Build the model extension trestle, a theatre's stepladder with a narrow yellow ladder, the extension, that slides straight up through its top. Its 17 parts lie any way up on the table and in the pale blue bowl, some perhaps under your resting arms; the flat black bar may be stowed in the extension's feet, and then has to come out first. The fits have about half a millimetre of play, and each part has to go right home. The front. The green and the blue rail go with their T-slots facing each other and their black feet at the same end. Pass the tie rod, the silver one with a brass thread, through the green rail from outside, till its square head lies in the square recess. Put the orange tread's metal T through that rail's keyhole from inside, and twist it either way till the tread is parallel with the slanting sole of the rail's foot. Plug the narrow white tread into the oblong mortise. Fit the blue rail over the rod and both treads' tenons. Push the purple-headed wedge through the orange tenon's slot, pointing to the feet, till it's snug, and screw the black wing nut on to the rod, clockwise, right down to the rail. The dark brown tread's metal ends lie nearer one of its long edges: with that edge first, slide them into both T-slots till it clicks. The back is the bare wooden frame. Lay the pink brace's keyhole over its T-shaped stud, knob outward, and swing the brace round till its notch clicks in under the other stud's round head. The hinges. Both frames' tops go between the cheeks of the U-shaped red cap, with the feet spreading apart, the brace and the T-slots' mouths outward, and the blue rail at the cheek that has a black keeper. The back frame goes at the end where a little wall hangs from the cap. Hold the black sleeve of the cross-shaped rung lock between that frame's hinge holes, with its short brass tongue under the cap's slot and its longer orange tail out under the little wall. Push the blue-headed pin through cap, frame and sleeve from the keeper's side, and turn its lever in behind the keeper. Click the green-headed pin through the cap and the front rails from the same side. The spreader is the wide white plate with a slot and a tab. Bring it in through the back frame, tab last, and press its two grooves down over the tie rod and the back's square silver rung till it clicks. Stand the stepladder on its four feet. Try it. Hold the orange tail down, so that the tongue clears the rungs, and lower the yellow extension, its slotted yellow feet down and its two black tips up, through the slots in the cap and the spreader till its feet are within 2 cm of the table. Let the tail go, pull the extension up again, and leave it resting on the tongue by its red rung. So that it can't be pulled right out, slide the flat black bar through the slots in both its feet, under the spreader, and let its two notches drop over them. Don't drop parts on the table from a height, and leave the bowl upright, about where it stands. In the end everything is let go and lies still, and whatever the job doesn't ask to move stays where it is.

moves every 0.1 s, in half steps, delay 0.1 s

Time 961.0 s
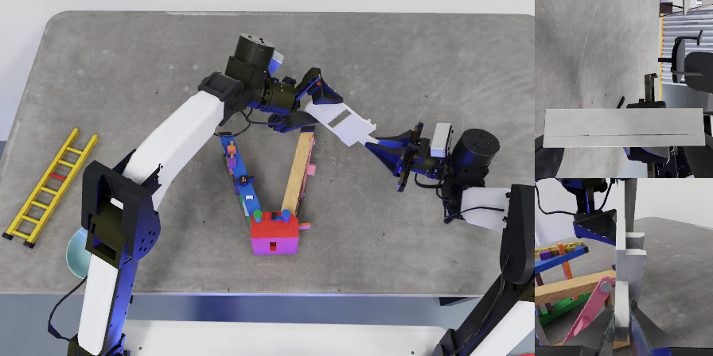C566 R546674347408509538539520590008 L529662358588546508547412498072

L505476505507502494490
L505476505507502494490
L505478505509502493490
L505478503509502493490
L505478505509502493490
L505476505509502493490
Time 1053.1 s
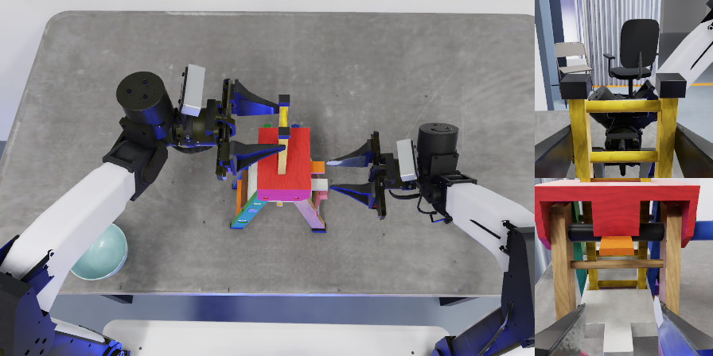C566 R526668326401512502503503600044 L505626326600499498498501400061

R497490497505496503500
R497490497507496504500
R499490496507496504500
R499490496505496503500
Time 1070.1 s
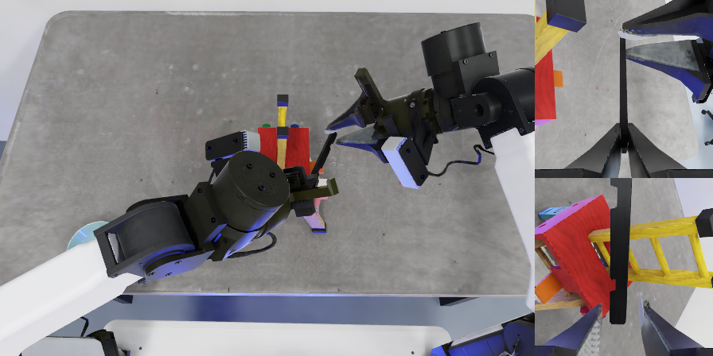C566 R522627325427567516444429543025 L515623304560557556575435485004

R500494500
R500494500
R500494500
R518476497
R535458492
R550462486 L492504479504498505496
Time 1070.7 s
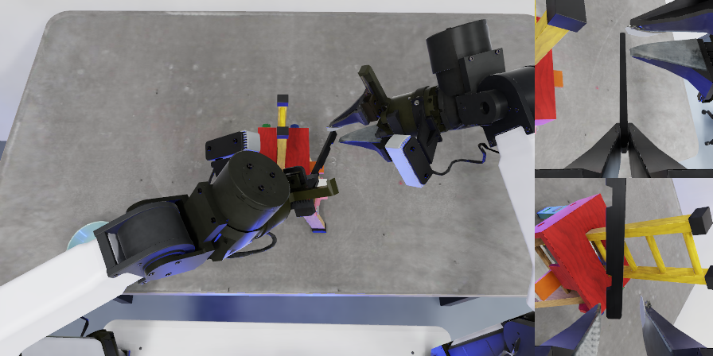C566 R526622325427566518445428543025 L515623304560557556575435485004

R551476484497498503500 L484510457507496510496
R534532487496498507500 L475526439509492516496
R514580490496498509500 L468540436510488520496
R501600496501500510500 L466560437513486525496
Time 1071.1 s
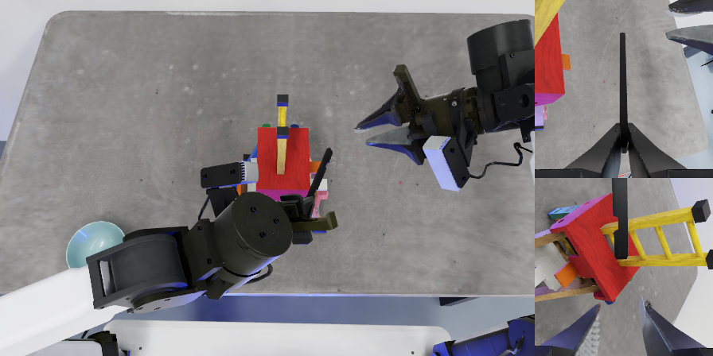C566 R532629322425565514447429546025 L512626293555558560580442483004

R498598499505500511500 L464574439514484527496
R496596493505500511500 L467588449516482529496
R497596488503502512500 L470592460516482529496
R500596484501502512500 L476598473518482526496
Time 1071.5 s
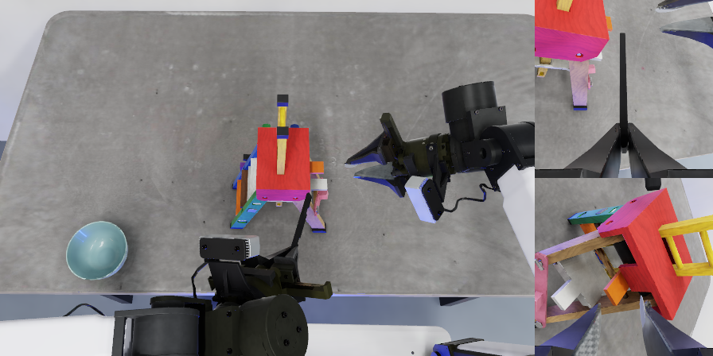C566 R532650319422561514451426546025 L507641281540561569590459484005

R501594481501502512500 L479602483518484526496
R503590481503502510500 L484602494518484526496
R503584482503502510500 L488600501518484526496
R503564487503502510500 L489600513520484526496
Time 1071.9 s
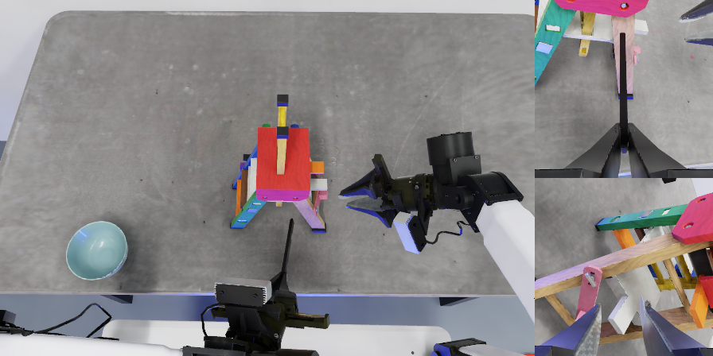C566 R532672313419557514455424548025 L504664279521559578597479489005

R504548491503502510500 L491600519520484528496
R501520498504500507500 L492586529520486528496
R501504502 L494574537520486528496
R501496504 L495552541516490520496
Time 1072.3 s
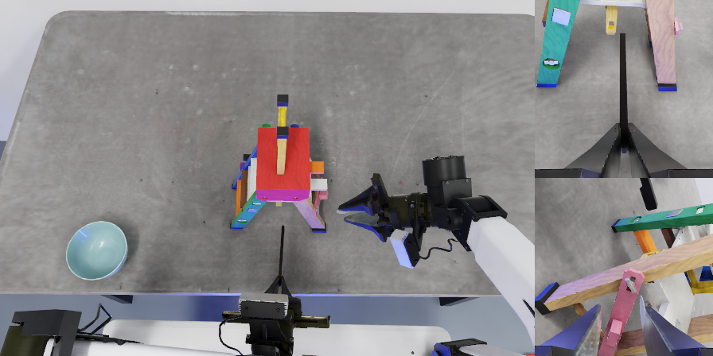C566 R532676312417554514458422547025 L504680283506553584600496495005

R501496502 L495540541512494513496
L496520538508498506496
L495512535505500505496
L496504522505500505496
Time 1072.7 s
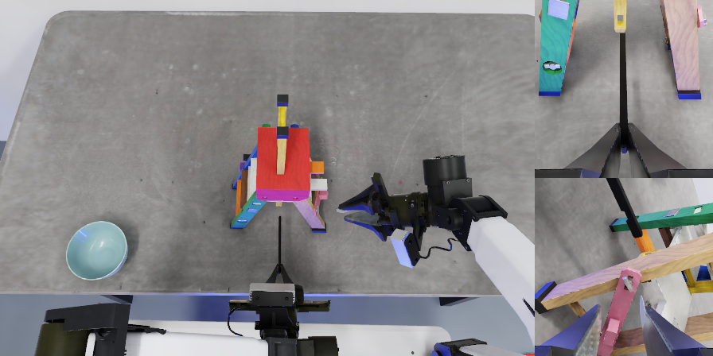C566 R533676312417554515458422547025 L504686289502551586600499498005

L494500510504500505496
L495498504
L494498502
L494498502
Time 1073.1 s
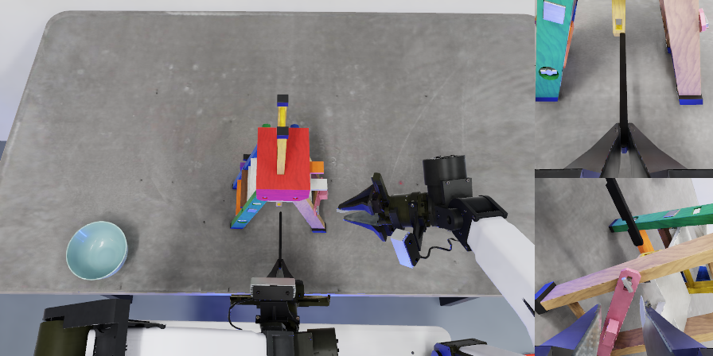C566 R532676312417553515458422546025 L504686290502551586600500498005

L494498502
L495498504
L495498504
L497498503
L495498504
L495498504
L497498503
L497498503
L495498504
L495498504
L497498503
L497498503
L497498503
L497498503
L497498503
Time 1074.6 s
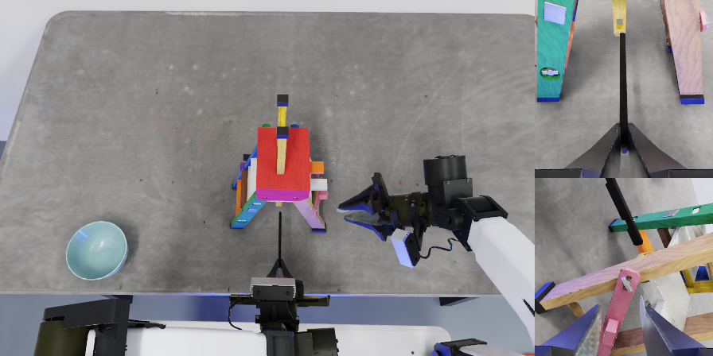C566 R532676312417553515458422546025 L504686290502550586600500498005

L496500501
hold
hold
hold
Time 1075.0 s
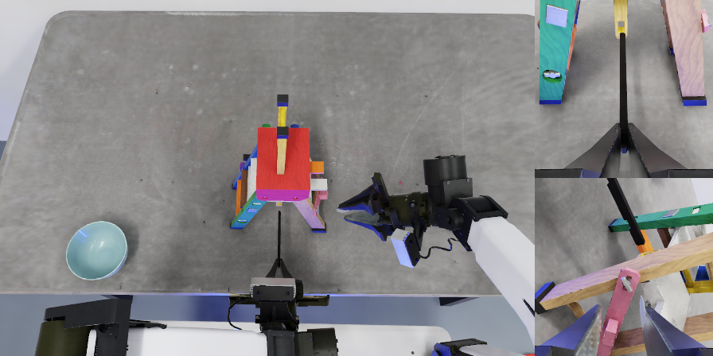C566 R532676312417553515458422546025 L504686291501550587600502498005

L498500507
L497500511
L498500515502500499496
L500498515
L500498508
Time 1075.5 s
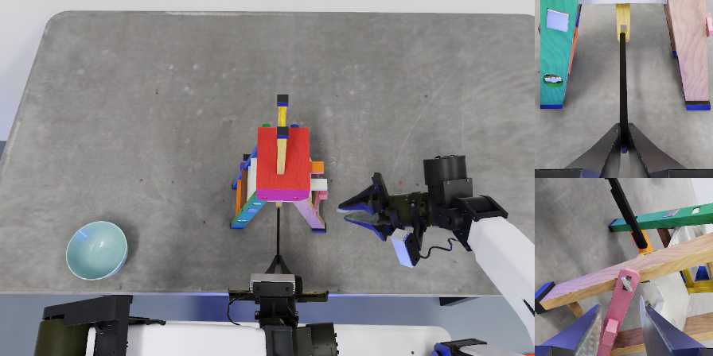C566 R532676312417553515458422546025 L503686293501549587600502498005

L499498504
hold
hold
hold
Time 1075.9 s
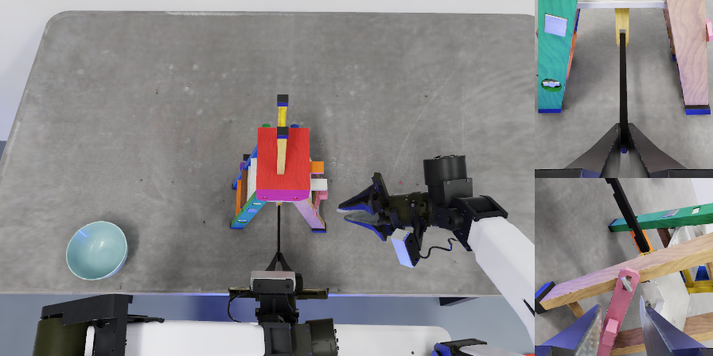C566 R532676312417553515458422546025 L503685293501549587600502498005

hold
hold
hold
hold
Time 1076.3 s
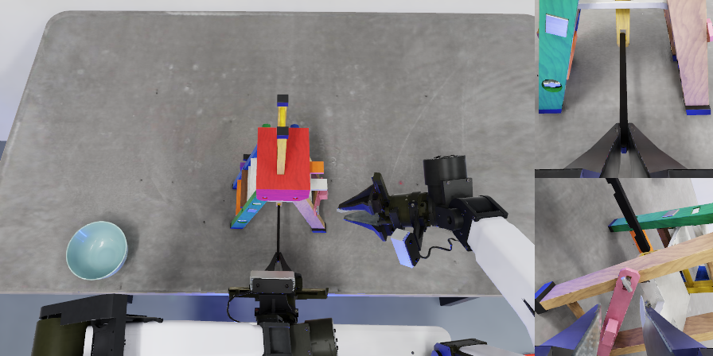C566 R532676312417553515458422546025 L503685294501549587600501498005

L499500504
L499500511
L500500515
L502500514499500498496
L502500516
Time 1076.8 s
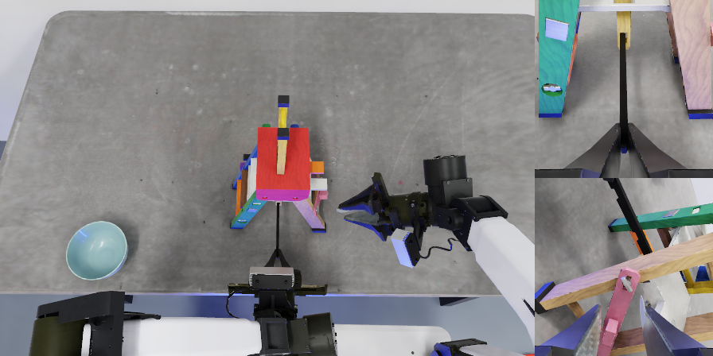C566 R532676312417553515458422546025 L503686296501549587600501498005

L502500516
L501500510
hold
hold
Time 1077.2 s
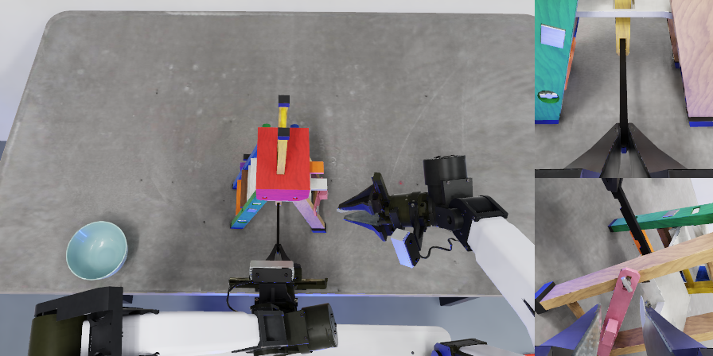C566 R532676312417553515458422546025 L503686298501549587600501498005

hold
L500498508
L500498516
L501498520
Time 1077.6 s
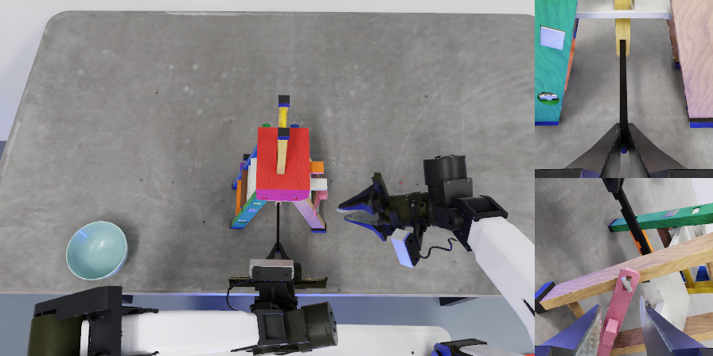C566 R532676312417553515458422546025 L503686299501549587600501498005

L501500520
L501500520
L501498520
L501498520500502500496
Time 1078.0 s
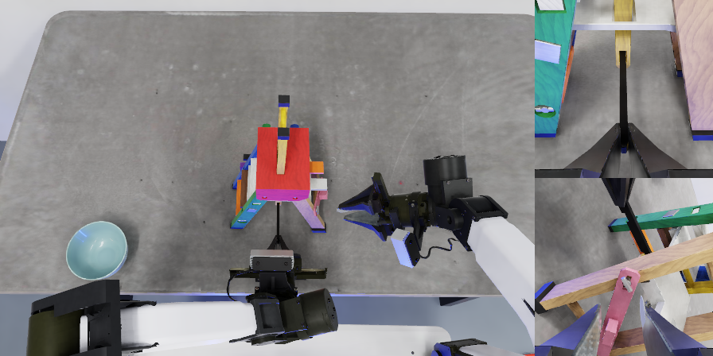C566 R532676312417553515458422546025 L503686303501549587600501498004

L501498520
L502500522
L501500520
L501500518
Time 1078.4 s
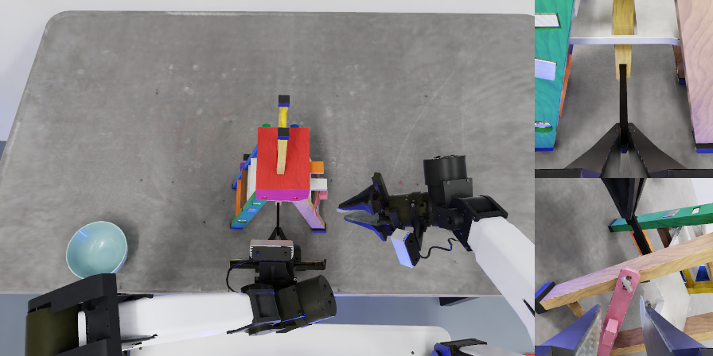C566 R532676312417553515458422546025 L503686307502549587600501498004

L503498518
L502498514
L502500514
L502500516
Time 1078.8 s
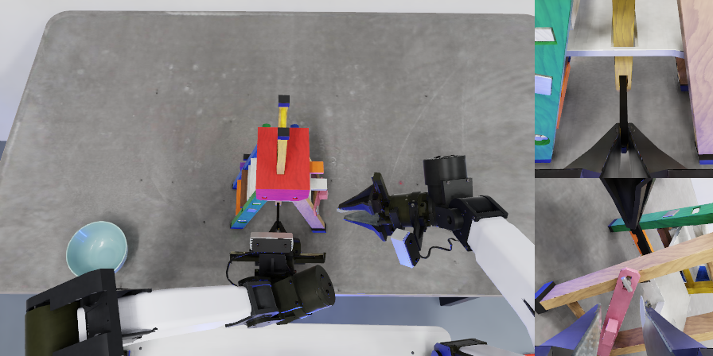C566 R532676312417553515458422546025 L503685309502549587600501497004

L502500516
L503500510
L504500505
hold
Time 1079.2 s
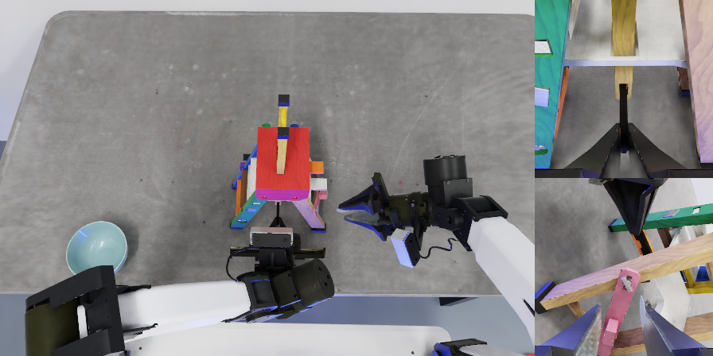C566 R532676312417553515458422546025 L503685311502549587600501497004

hold
hold
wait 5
R509498516485508500500 L502500506
R516496535471516500500 L501498512502502499496
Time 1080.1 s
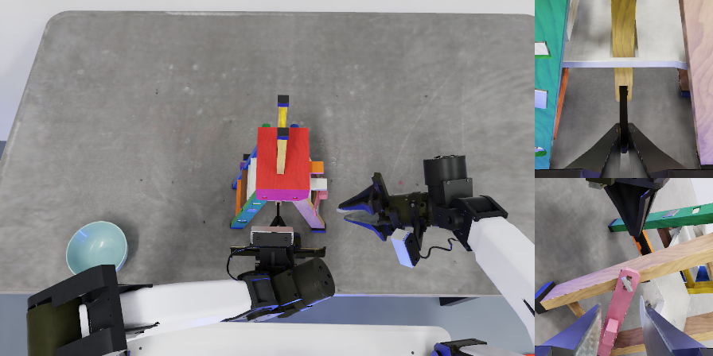C566 R533675315417554515460424551025 L503685312502549587600501498004

R518498543463520500500 L500498516
R516500541459522501500 L500500516
R512500542458522499500 L500502516
R510500543458522499500 L500504516
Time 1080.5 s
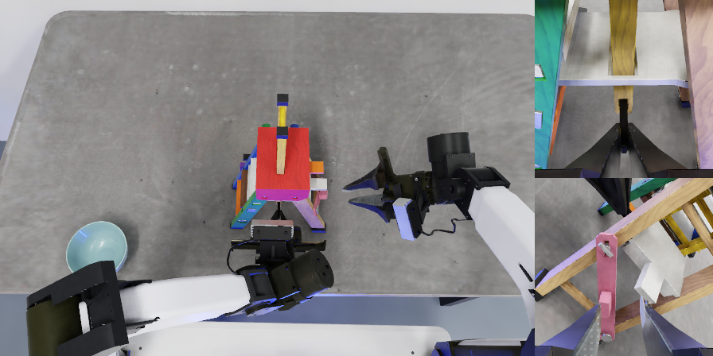C566 R536674324418556512468439572025 L503685315502548588600501497004

R508502543460522499500 L501502510
R508504543458522499500
R502504543458522497500
R499504542458522497500
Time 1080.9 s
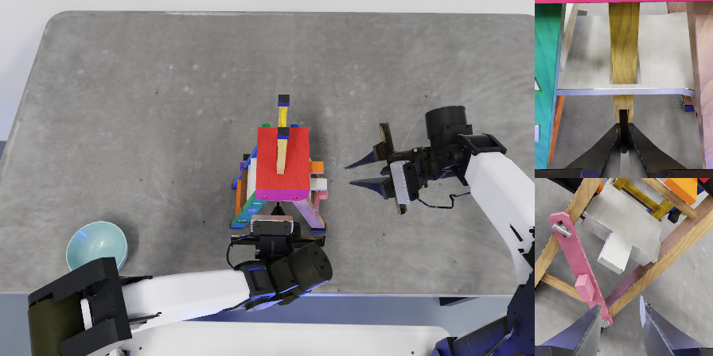C566 R536674333420559509479459589025 L503685316502548588600501497004

R495504541458522497500
R492504540458520499500
R487506537458520499500
R484506533458522497500
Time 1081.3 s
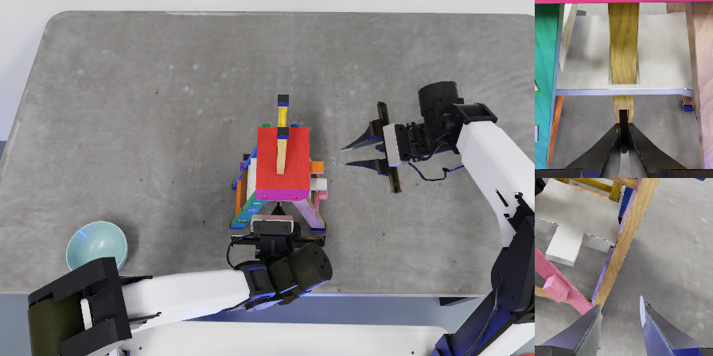C566 R535673340420560505490479597025 L504685316502548587600501497004

R479506531458522497500
R479506531458522497500
R476508527458520499500
R473510524458520499500
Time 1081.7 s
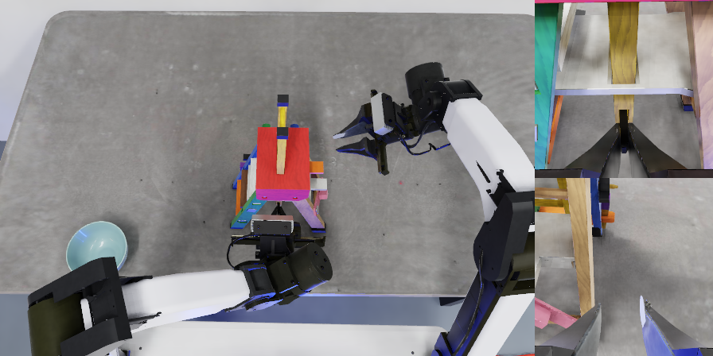C566 R530673347421561500505507600025 L504685316502549587600501497004

R467510517458520499500
R464508514460522499500
R475506507473514499500
R478506504477512498500
